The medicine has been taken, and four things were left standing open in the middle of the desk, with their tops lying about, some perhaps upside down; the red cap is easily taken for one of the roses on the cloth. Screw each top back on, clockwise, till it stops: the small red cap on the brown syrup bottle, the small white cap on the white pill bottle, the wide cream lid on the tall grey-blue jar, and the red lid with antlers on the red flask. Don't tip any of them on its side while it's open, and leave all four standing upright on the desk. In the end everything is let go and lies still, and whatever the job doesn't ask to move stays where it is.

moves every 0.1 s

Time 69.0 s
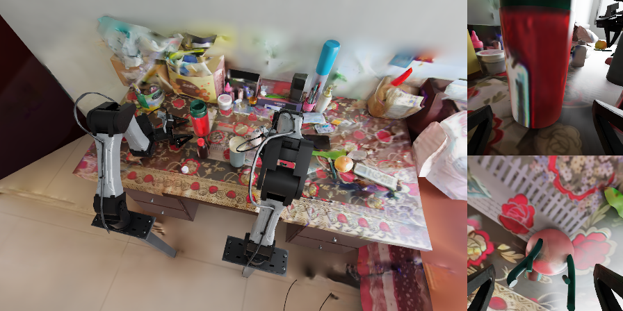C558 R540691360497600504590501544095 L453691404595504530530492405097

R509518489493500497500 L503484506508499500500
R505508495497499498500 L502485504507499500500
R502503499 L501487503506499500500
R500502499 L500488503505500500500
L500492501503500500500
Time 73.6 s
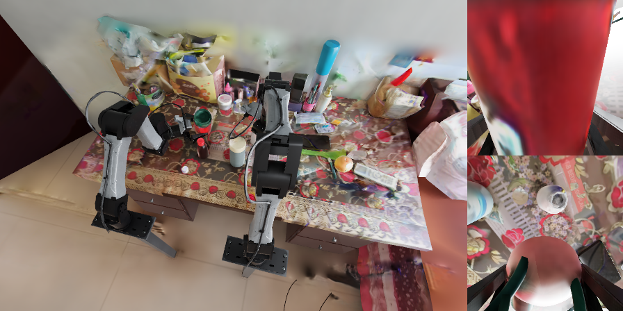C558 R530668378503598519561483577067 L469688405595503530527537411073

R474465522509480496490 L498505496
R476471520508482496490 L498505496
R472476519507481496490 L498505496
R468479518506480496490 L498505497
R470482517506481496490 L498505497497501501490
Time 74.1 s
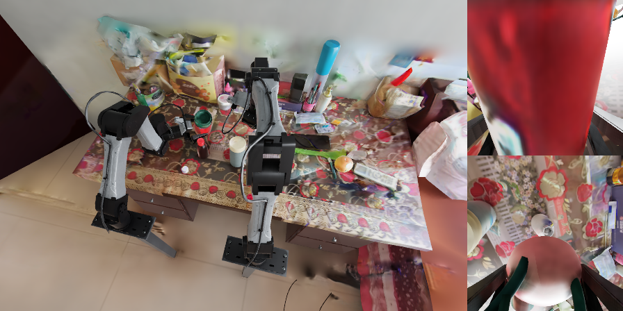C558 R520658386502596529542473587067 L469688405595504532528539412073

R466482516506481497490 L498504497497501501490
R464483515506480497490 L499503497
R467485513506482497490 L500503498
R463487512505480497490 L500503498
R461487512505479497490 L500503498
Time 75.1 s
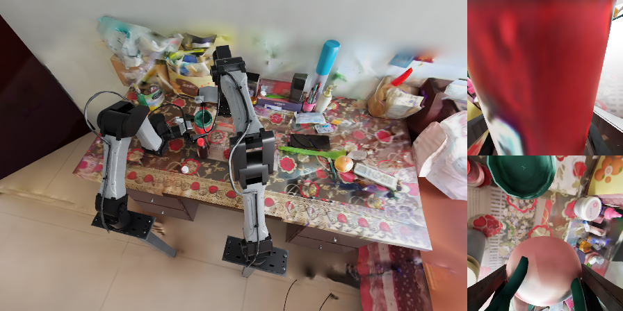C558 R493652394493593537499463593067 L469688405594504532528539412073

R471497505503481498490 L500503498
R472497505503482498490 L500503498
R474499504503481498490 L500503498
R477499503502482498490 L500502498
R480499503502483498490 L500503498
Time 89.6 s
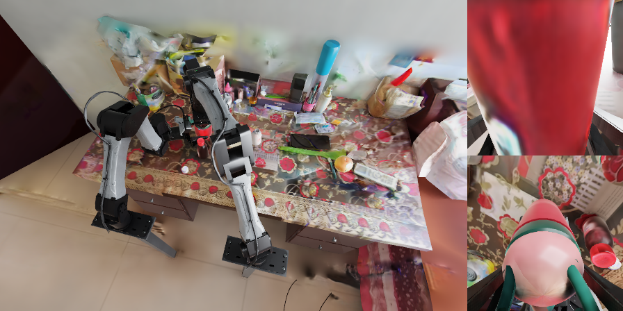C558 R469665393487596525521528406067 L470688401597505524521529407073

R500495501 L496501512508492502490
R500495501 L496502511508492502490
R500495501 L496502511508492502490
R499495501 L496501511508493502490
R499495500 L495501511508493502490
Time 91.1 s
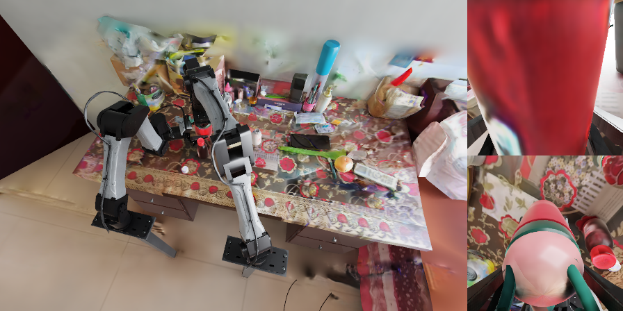C558 R470663394488595528522530407074 L470688402596505526524530408073

R499500500500500500532 L498502502502498501490
R496507493497498500517
R488521486491495500500 L499500501503500501490
R484522482490493501500 L499500500505501501490
R483518481489493502500 L500499500506501501490
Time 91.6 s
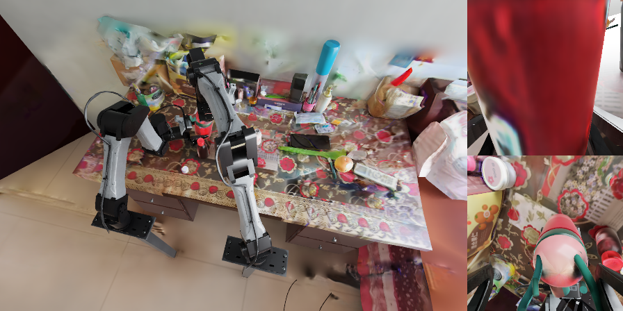C558 R476653398493592539516540410098 L470688402596505528525529408073

R481512477489491503500 L500499500506501501490
R477515471487488503500 L499500501503500500490
R474519467485485502500 L499500503
R474520467485482501500 L499501503
R472524468484480501500 L496500510497496498490
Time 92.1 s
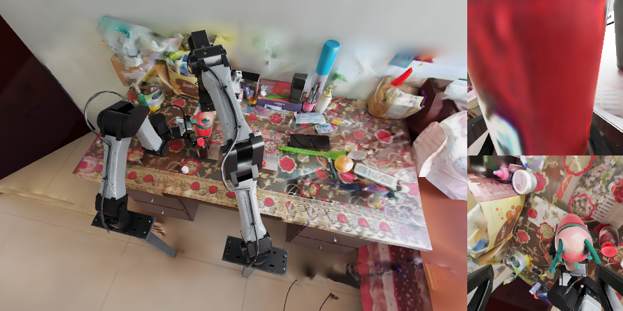C558 R480636394492587548516549414098 L470688401596505526523533408073

R470527470484479500500 L493499516494494497490
R467534471482477500500 L492500518489494495490
R465540472481476499500 L492501520485494494490
R462546473480475499500 L491501521483494493490
R460548472479474499500 L491501522482494493490
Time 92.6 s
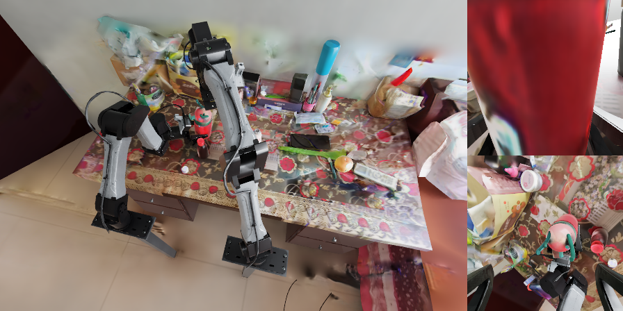C558 R481628389491586550527550418098 L469689403596504526525520405073

R457551472478473498460 L491501521483494493490
R455552472478473498460 L491501520484495493490
R456554476478476500478 L492500518489495495490
R456556478478479501500 L493499516493495496490
R457556479478481502500 L494499515497495497490
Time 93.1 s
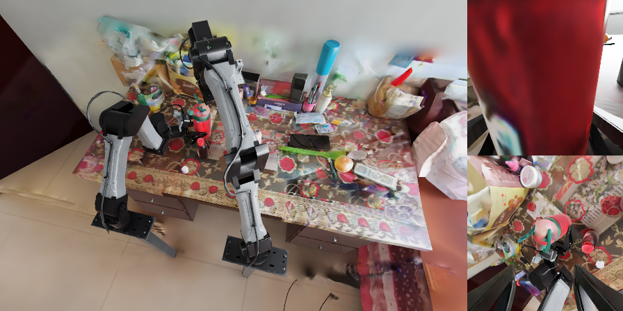C558 R481627387490587549537549421057 L468690405596504526526505404073

R457556479478483502500 L494498514498495498490
R457557480477483502500 L494498514499495498490
R457558481477484502500 L495498514499495498490
R460557481478482501500 L494499514497495498490
R468554484480483499500 L494499514495495497490
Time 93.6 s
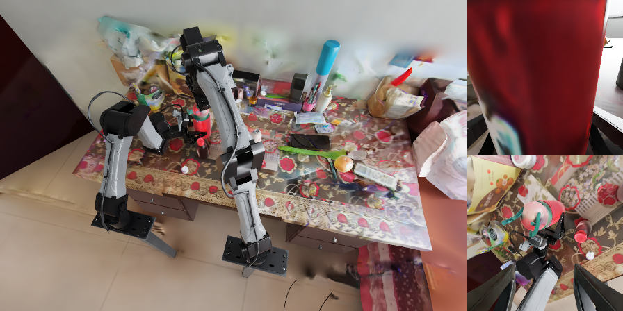C558 R474633383485591540547542422057 L468690406597503525525502403073

R476545484483484498500 L495499514496495498490
R480536483485484498500 L495499513498495498490
R480536483486483497500 L495499513499494499490
R479537484486483497500 L495499513499494499490
R478540484486483497500 L494499512499494499525
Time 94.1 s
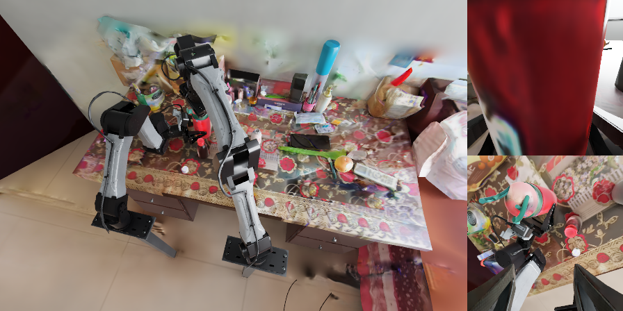C558 R470637379485593532562534429057 L468690406597502525525500403075

R479542483485484497500 L494499512499494499525
R479543482485484497500 L493498511499494499521
R479540483486484497500 L498486506503498499500
R479540483486484497500 L494482500503499500500
R479540483486484497500 L487480497503499501500
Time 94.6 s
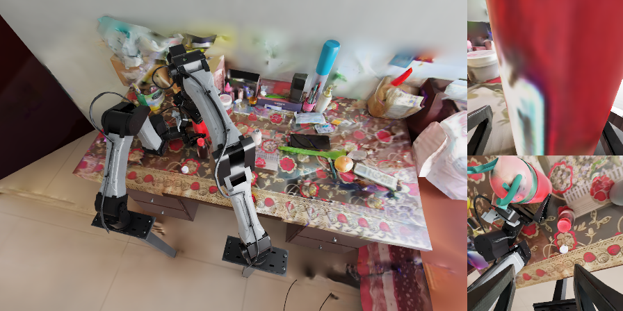C558 R466643375487596525575526440057 L465694408595505531531495405097

R480544482486485496500 L474476493502497501500
R481545482486485496500 L465472490503496502500
R484539484487488497500 L472471490504498501500
R485537484488489497500 L475463493506497502500
R484540483487488497500 L477457493506496502500
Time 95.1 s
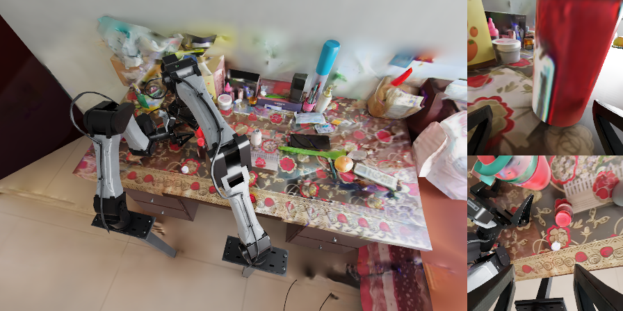C558 R462650372489598519585519450057 L451692407590512541542487410097

R487537484488490497500 L485458494509498501500
R486538484488490497500 L484454500509496502500
R486541483488489497500 L483456503505493503500
R488537484488491497500 L487458503508494502500
R489538482488490496500 L487451508510492503500
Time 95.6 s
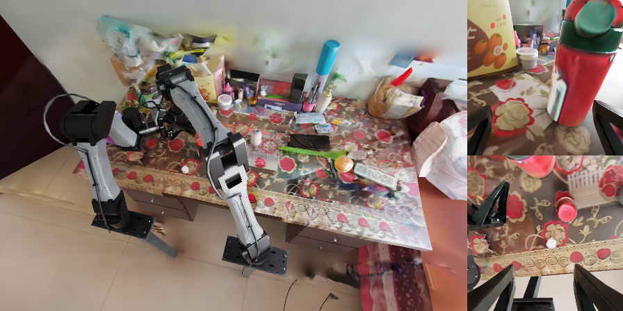C558 R458656369490598514590515460057 L442682409585516550552486416097

R489539481489490496500 L487454509506490503500
R490538482489491496500 L489456507507492503500
R490537481489491496500 L488449511509490504470
R491536481490491497500 L488449513506488504470
R492535482489492497500 L490448514509490504485
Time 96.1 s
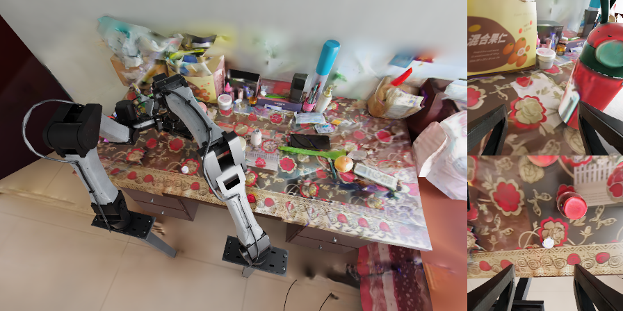C558 R456663367493599511595510469057 L436675412575524561565482426068

R492535480489491497500 L490439519511489504500
R492535480490491497500 L490437521509487504500
R493536480490492496500 L493439519510489503500
R493536479490492496500 L494432520511488504500
R493537479491491497500 L496432519508487504500
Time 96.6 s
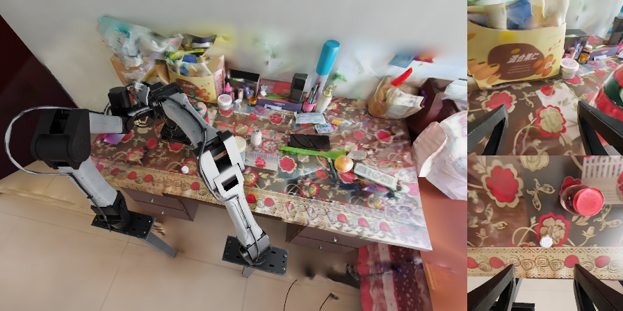C558 R453669365495599509597506479057 L430664419561531573579485440068

R495536479490492497500 L498434516508489503500
R496535478490492496500 L500427516510488503500
R495534479491493497500 L501427515508487503500
R496534479491493497500 L502431512509488502500
R497536478490494497500 L501425512510487502500
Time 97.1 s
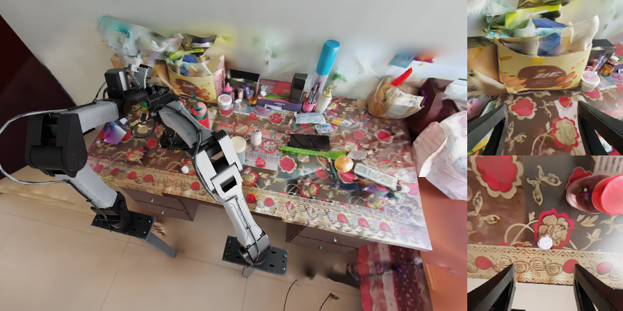C558 R451676362498600507599503487057 L426651426544538581589489457068

R497537479491494497500 L500425511508486503500
R498536480491495497500 L502428509508488502500
R499537479491495497500 L501423508510487502500
R499537480491495497500 L501427505509487502500
R500537479490496497500 L502429505509488502500
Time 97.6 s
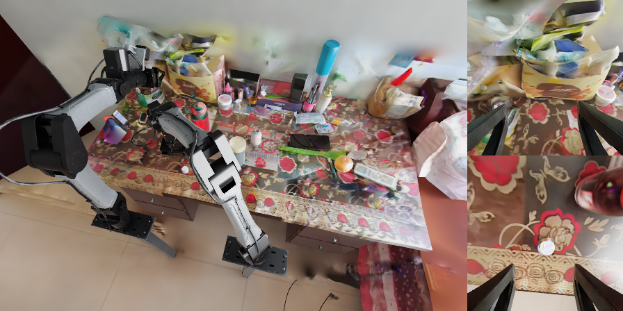C558 R450683361499600508600502493057 L424639430527544585596493473068

R501532480490497497500 L503440502510491501500
R502533481490498497500 L503449501509493500500
R502534482490499498500 L505458499506494500500
R502534482490499498500 L507457500506495500500
R502533481489499497500 L508458500507496500500
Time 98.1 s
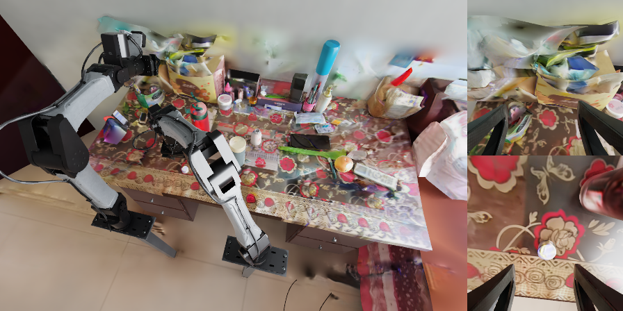C558 R450686361498600508600502495057 L421627433513544589599498486068

R502532481489499497500 L508462499507497499500
R502533481490499497500 L509464498507498499500
R502533481490499498500 L510465498507498499500
R503533480489499497500 L510464498507499499500
R503531480489499497500 L510465498506499499500
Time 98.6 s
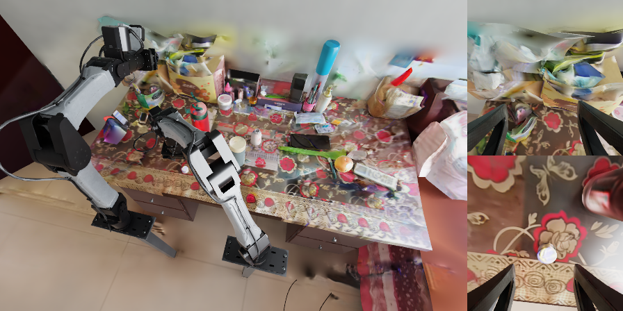C558 R450688361499600508600502495057 L420623433506545589600500493068

R503529480489499498500 L510468497507501498500
R503528481490499498500 L512470496507502498500
R503528480490499498500 L512473496507503498500
R502526481490500498500 L513473496507503498500
R503525480490500498500 L513473496507503498500
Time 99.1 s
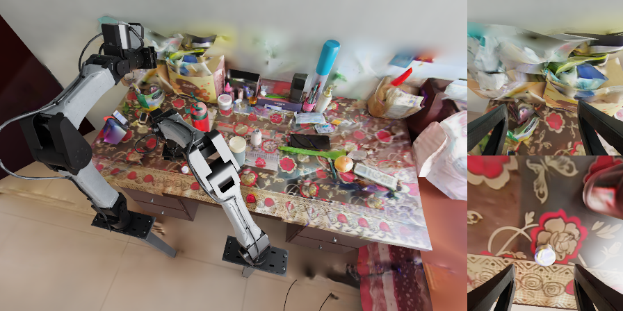C558 R450691359500600506600500495057 L420622434504544590600501495068

R501521483491500499500 L513473496507504498500
R499514488493500500500 L511476496506503498500
R498506494496500500500 L506481496505502498500
R499501497 L504485496504502498500
L502487496503501499500
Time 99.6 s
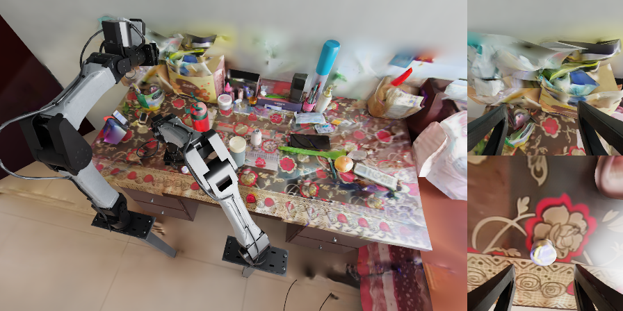C558 R450696356501600500600499496057 L423618434506541591600500493068

L501490496
L501493497
L501498499
R499499501 L501501500
R499499502
R499499502
R499499502
R499499502
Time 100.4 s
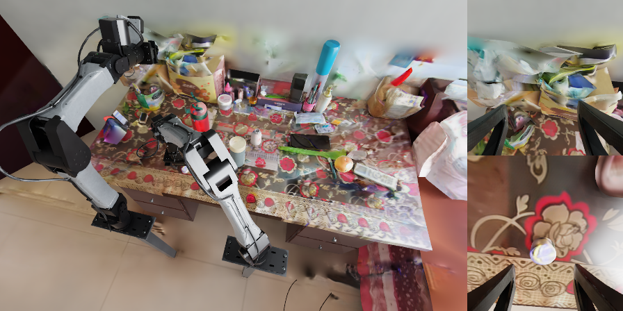C558 R450696356501600499600499496057 L423616433507539592600499493068

R499499502
hold
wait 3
R501505502
R501511503
R501515503
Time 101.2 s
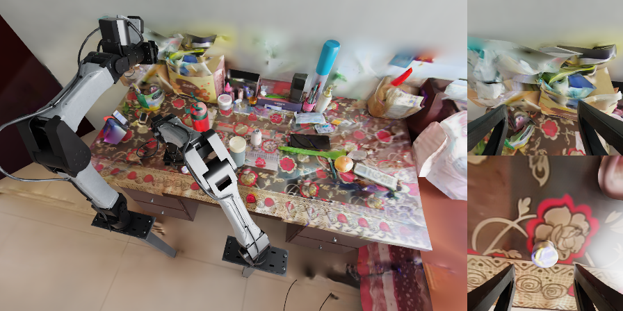C558 R450697356500600499600500496057 L423616433507539592600499493068

R502517502
R504515500
R505513498
R507511497
R507509497
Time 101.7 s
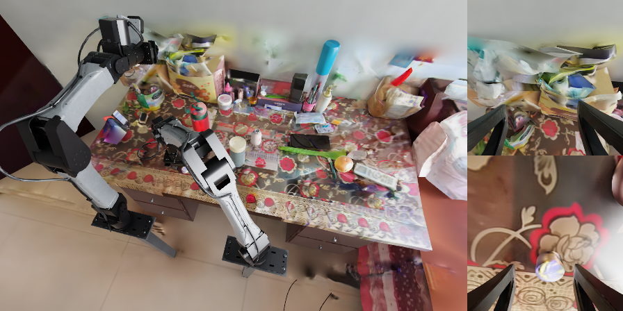C558 R449700357500600500600500496057 L423616433507539592600499493068

R507508497
R506508497
R506508497
R506507497
R506505498
R504503500
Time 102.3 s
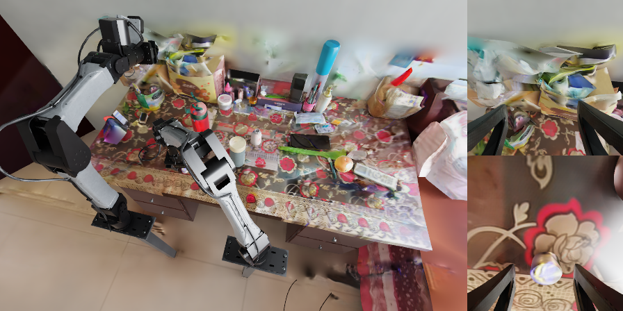C558 R450702356501600499600499496057 L423616433507539592600499493068

R502501500500500500460
R501500501500500500460
R501500501500500500464
R500499501500500500474
R500499501500500500474
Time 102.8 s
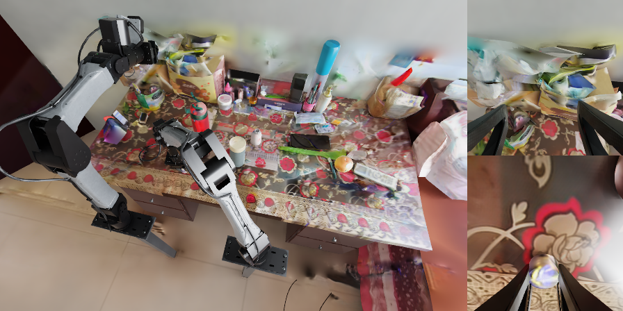C558 R450702356501600499600499496027 L423616433507539592600499493068

R500499501500500500474
R501491501502497501490 L515503497500505499500
R502483501503493502490 L530504494500509498500
R502479501503492503490 L535507492500511498500
R510466503505490504490 L537511490499512498500
R518454505506489505490 L536513489498512498500
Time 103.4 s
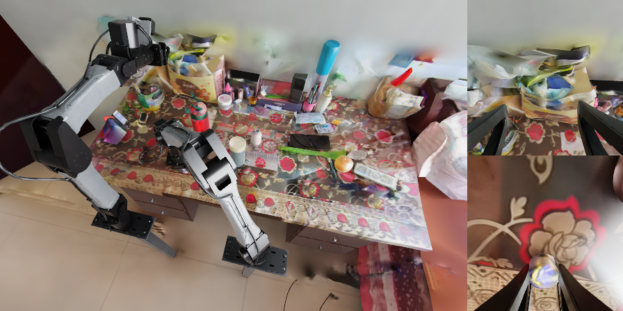C558 R451701356501600499600499502027 L433616432517537591598497482068

R523446507507488506490 L540511487499513498500
R517456506506490505490 L528509490499509498500
R518460503506488505490 L529511489499509498500
R521462499505486505490 L531511489499510498500
R527457499505485506490 L539513486499513498500
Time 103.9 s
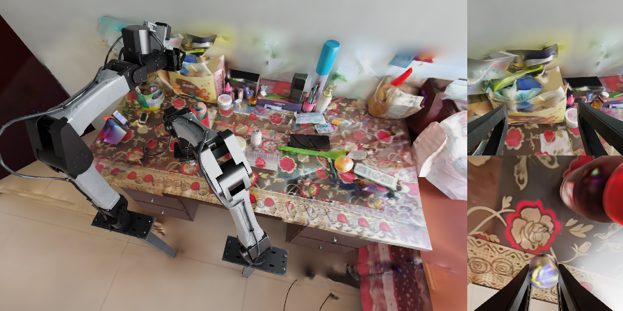C558 R461687358497600504599502516027 L450617428534534588594495466068

R519462501505488507490 L529512489498510499500
R518462500506486507490 L529515490498510499500
R520463497505484507490 L532517491498510498500
R525459497506483508490 L540521489498512498500
R518464499506486507490 L530523492496509500500
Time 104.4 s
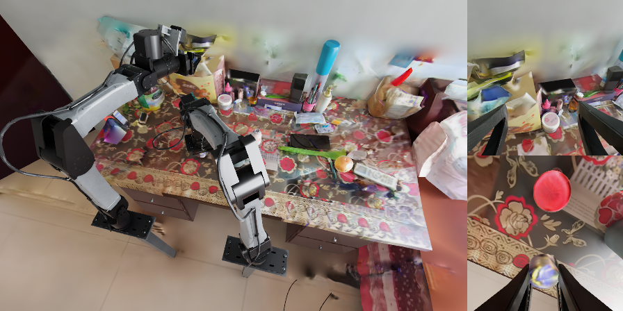C558 R472675359491599509595506530027 L464617423548530583587493452068

R518464498507485508490 L530526493496509500500
R520465496507484508490 L533525493497509499500
R526460497508483508490 L540527491497510499500
R517465497507486507490 L530527493495508500500
R516466498508485507490 L529528494495507500500
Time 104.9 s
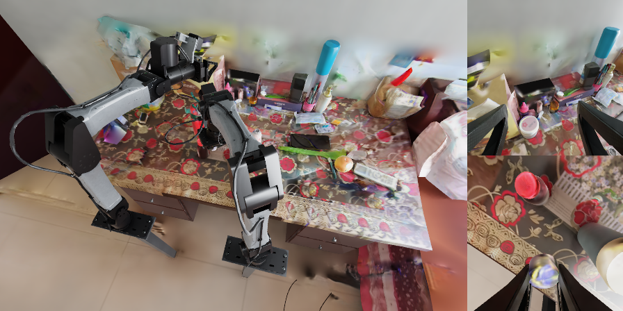C558 R482665360484598512590509544027 L478620420559528576580491441068

R519465500509484508490 L531526494497506499500
R526458502511483509490 L539528492497507498500
R517461502511486508490 L529528494496505500500
R516461504513484508490 L527532496495504500500
R520463504513483507490 L529531497496502499500
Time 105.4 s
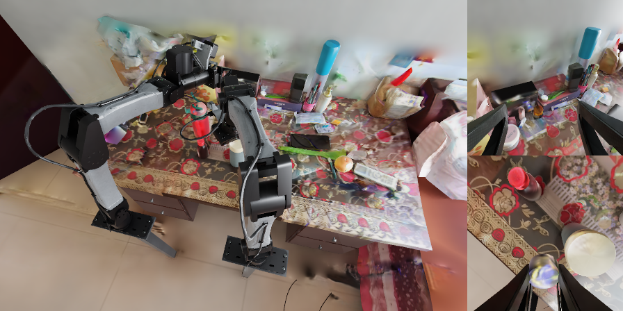C558 R493658361477596515582511556027 L492624417566524571575488434068

R529461505515482507490 L536533496496502499500
R518465504514485506490 L526532497495501500500
R517464503515484505490 L523531502495497499500
R521463503515483505490 L523527506497494498500
R529461504517483504490 L530532506496493497500
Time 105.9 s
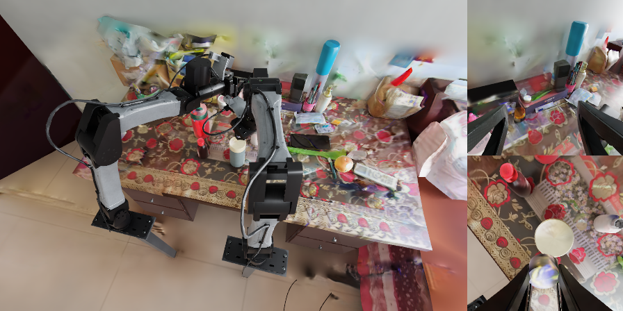C558 R507651363471593521573508568027 L506634414570523568571484432068

R519466504515485504490 L522527506497493499500
R517468504515484502490 L519522508497489497500
R521468504515484501490 L519517510498484494500
R530468507516484500490 L525522511498481493500
R520476506513486500490 L516523509497484496500
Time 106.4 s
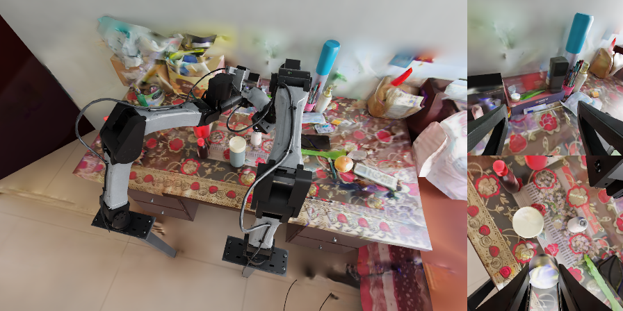C558 R520642364469590530563496577027 L519644413565522573576479439068

R519480508512486499490 L514525506497483497500
R522479509512486497490 L516520504499480496500
R532476512513486496490 L522520501500478495500
R522480509511488497490 L515519500499482497500
R521485512511488495490 L511519496499481499500
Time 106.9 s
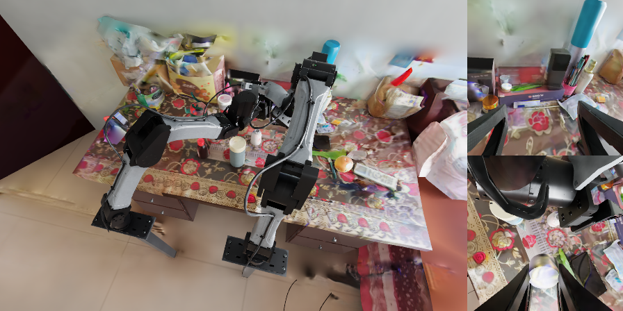C558 R533637368470589535553485583027 L530653410553521582584475452068

R524487515510487493490 L511515493501479499500
R532486518510488491490 L514516489501477499500
R523489513508490493490 L510519489500482501500
R520498516506490492490 L505524487501481502500
R519505520504489490490 L502524486502479503500
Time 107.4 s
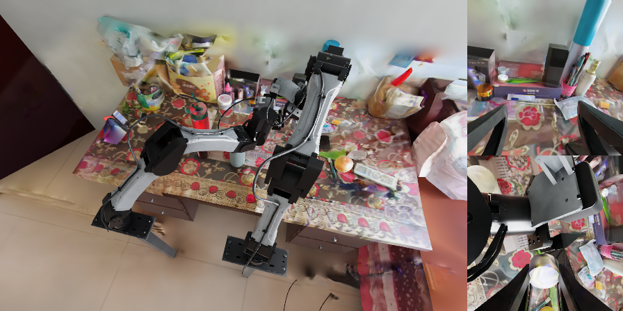C558 R544636374475589539541473587027 L539658402538519590591475467068

R524511526503489489490 L502527483503477503500
R519509518502492491490 L499523485502482503500
R509512514500492493490 L494523484502483504500
R500512514499491493490 L488521486503483505500
R495516518498490493490 L486522485503481505500
